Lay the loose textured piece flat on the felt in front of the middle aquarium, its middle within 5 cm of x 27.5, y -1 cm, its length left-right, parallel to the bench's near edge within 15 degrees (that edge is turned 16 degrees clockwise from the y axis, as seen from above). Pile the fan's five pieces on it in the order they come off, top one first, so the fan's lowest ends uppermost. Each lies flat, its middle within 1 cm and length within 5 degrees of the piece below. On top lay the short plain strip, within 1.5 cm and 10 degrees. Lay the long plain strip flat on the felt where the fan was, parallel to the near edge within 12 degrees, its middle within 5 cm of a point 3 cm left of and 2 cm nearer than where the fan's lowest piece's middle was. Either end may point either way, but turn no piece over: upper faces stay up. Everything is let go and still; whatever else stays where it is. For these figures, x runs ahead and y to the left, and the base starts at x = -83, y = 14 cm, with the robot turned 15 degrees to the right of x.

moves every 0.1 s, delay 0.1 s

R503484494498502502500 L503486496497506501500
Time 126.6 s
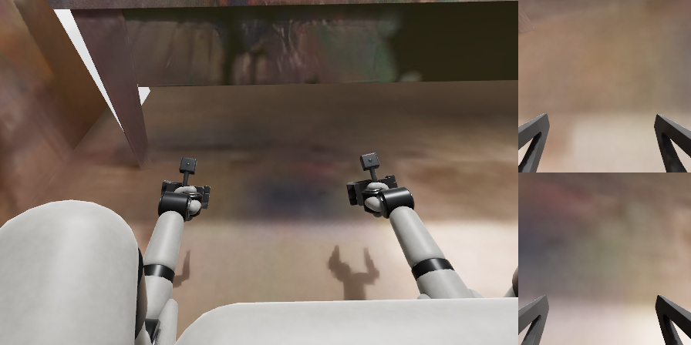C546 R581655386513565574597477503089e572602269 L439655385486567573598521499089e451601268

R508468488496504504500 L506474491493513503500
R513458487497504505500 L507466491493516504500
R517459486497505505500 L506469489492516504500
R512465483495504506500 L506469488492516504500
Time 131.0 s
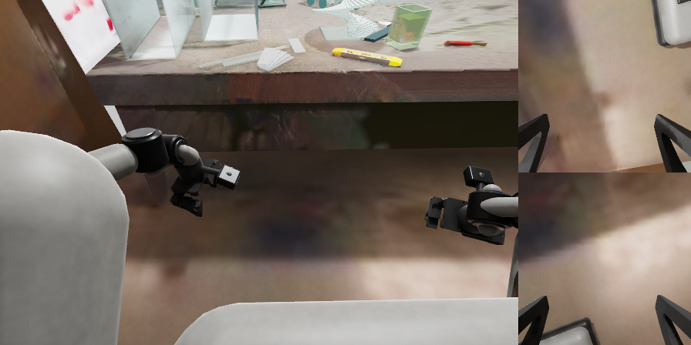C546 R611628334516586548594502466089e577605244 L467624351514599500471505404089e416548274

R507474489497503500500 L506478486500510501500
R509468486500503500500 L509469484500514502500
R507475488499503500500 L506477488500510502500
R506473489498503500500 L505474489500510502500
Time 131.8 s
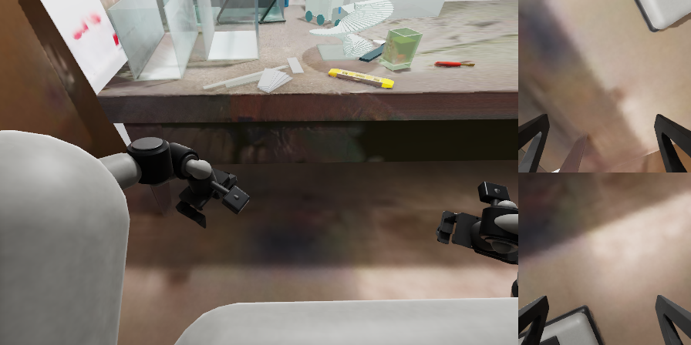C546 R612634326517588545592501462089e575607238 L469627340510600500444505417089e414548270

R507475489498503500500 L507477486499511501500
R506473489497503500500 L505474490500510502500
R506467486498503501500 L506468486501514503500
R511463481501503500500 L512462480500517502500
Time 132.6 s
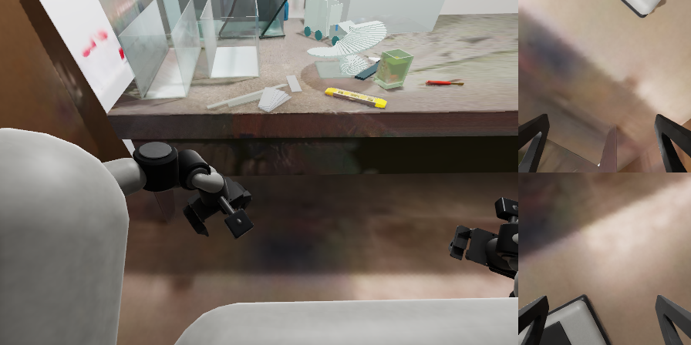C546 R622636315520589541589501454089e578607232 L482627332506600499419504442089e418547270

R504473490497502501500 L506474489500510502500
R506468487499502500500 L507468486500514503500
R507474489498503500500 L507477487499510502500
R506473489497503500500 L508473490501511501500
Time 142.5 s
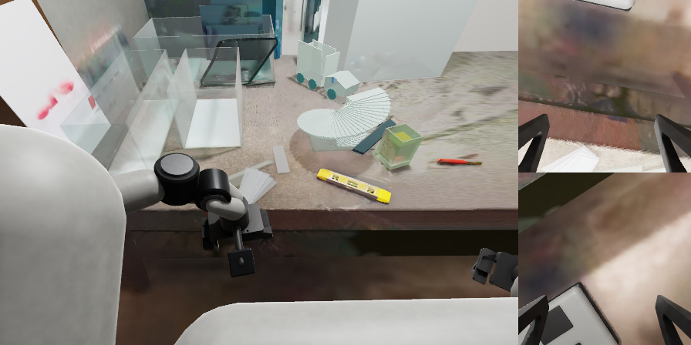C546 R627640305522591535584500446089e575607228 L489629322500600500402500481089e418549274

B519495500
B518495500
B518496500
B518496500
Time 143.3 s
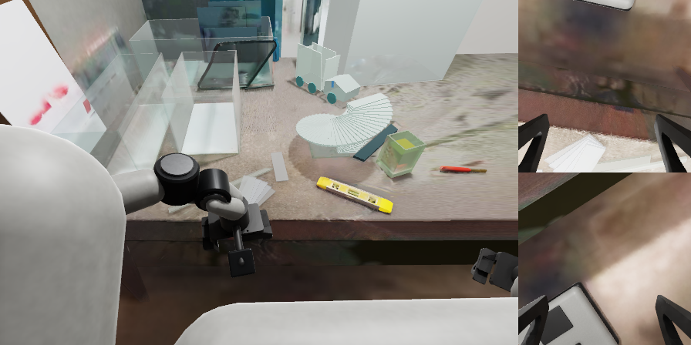C545 R626639306522591535585500447089e575606228 L488628322500600500402500481089e417548274

B519495500
B519495500
B519495500
B519495500
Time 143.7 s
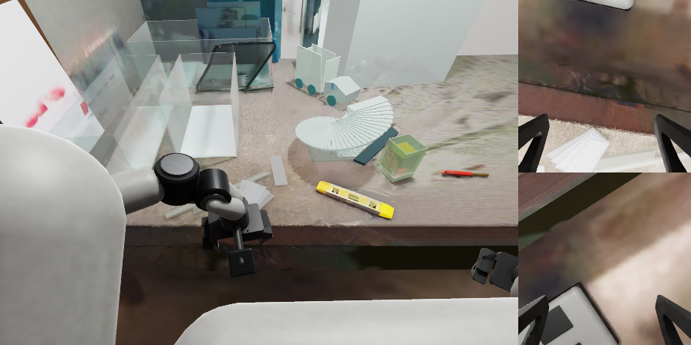C546 R624642305522591535585500447089e573609228 L487631321500600500402500481089e416551274

B519495500
B519496500
B519496500
B519496500
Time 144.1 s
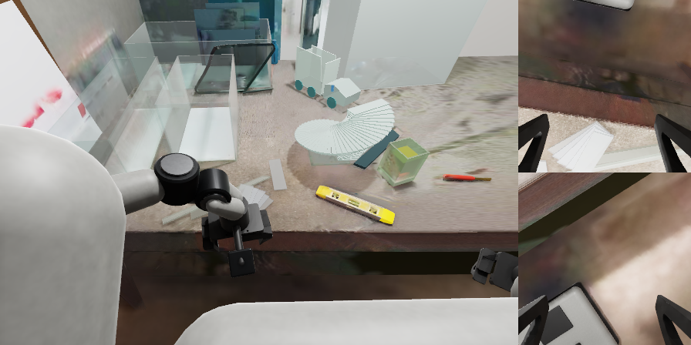C546 R623639303522591535585500448089e573606226 L485629318500600500402500479089e415548269

B519495500
B519495500
B518495500
B518495500
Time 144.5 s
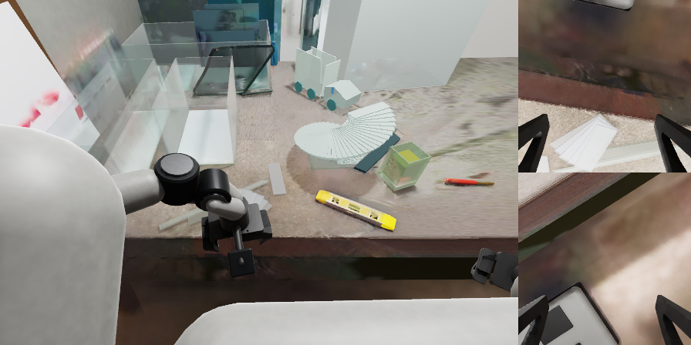C546 R626642305522591535585500447089e575609228 L488631320500600500402500480089e418551272

B518495500
B519495500
B519495500
B519495500
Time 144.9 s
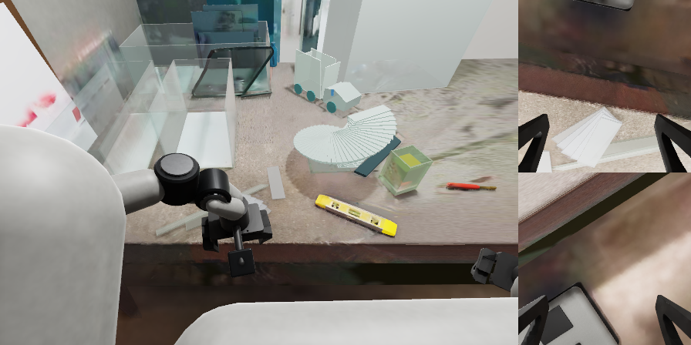C545 R625638302522591535584500446089e574605225 L487627319500600500402500481089e417547272

B519495500
B519496500
B519496500
B519496500
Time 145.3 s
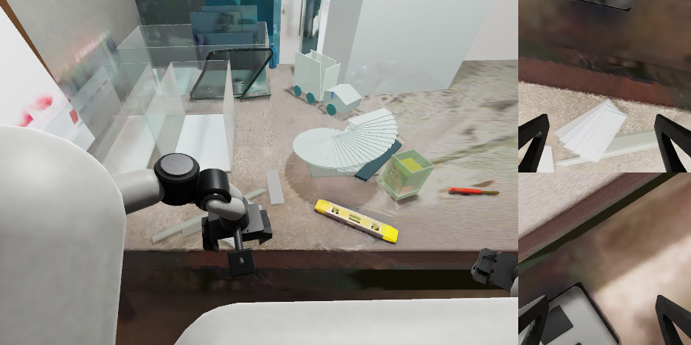C546 R625640303523591535584500446089e573607226 L487629320500600500402500482089e416549273

B519495500
B519495500
B519495500
B519495500
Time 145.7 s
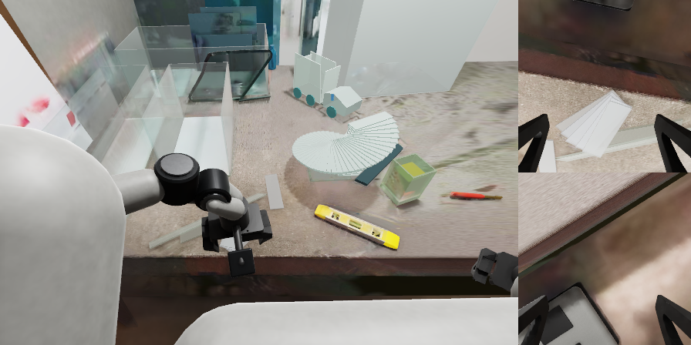C546 R624640305522591535585500447089e573608228 L486630321500600500402500481089e415550274

B519495500
B519495500
B519495500
B519495500
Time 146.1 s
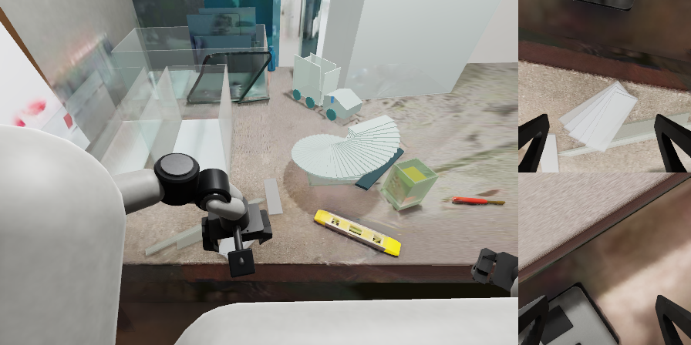C545 R626638306522591535584500446089e575605229 L489627323500600500402500482089e418547275

B518496500
B518496500
B518496500
B519495500
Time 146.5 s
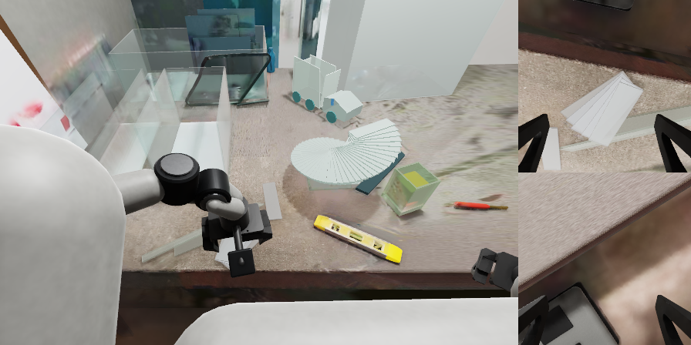C546 R625639303522591535585500447089e574606226 L487628319500600500402500480089e416548271

B519495501
B519495500
B519495500
B519495500
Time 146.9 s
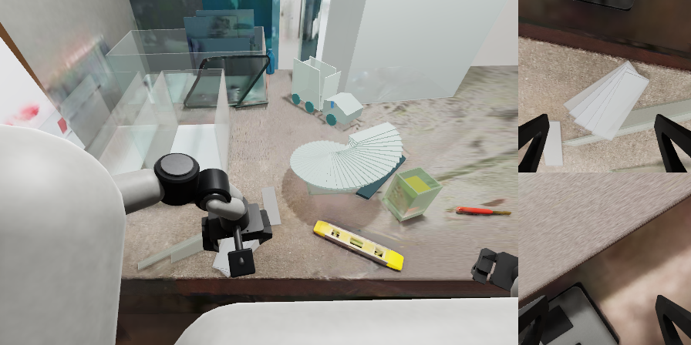C545 R625642311522591535585500447089e575610233 L487632326500600500402500480089e417552278

B519495500
B519495500
B519495500
B519495500
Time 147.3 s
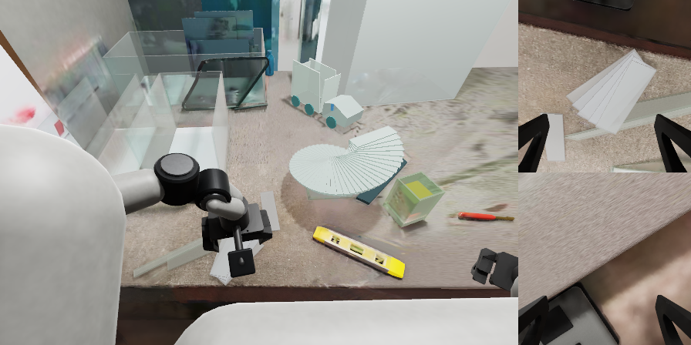C546 R625642304522591535584500446089e573609227 L487631321500600500402500481089e416551273

B519496500
B519496500
B519496500
B519495500
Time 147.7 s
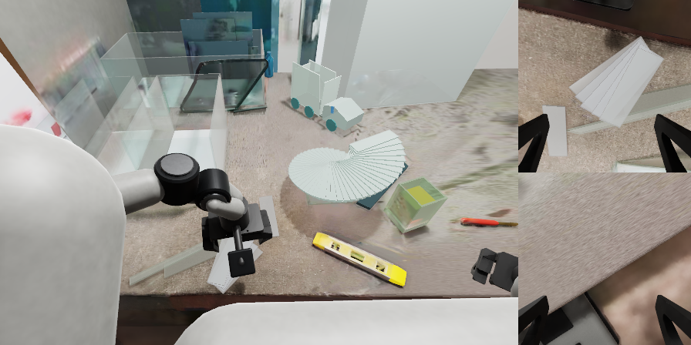C545 R623635306522591535585500447089e572602229 L485624323500600500402500481089e415544275

B518495500
B518495500
B518495500
B519495500
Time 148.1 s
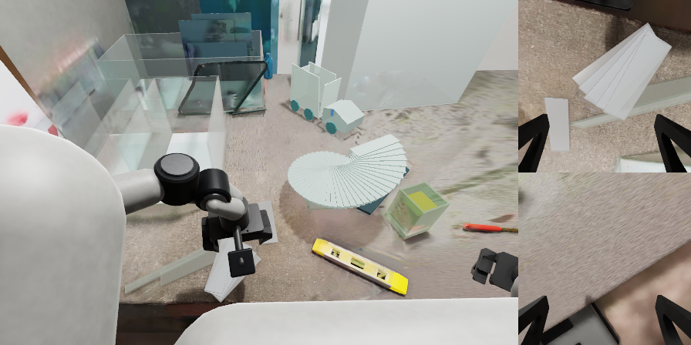C546 R625642307522591535585500447089e574609230 L488631324500600500402500481089e417551276

B519495500
B519495500
B519495500
B519495500
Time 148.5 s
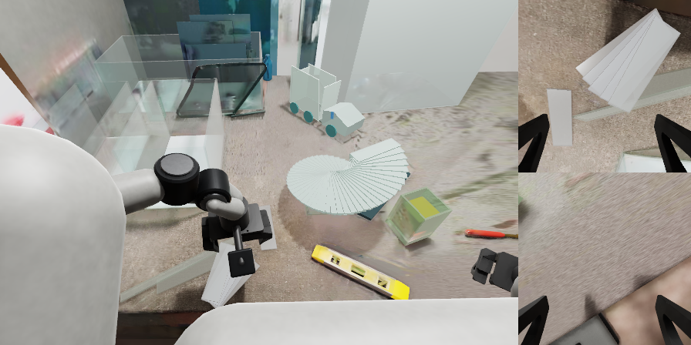C546 R621642301523591535584500446089e569609224 L483631319500600500402500482089e412551272

B519496500
B514497500
B509498500
hold
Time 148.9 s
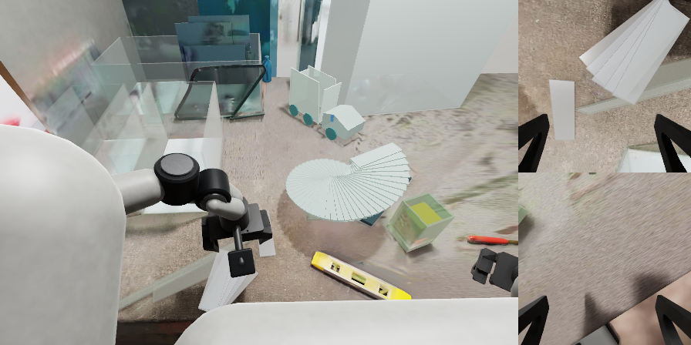C546 R625640304522591535585500447089e574607226 L487629320500600500402500481089e416549272

hold
hold
hold
L504504508500501500468
L507509515500501500468
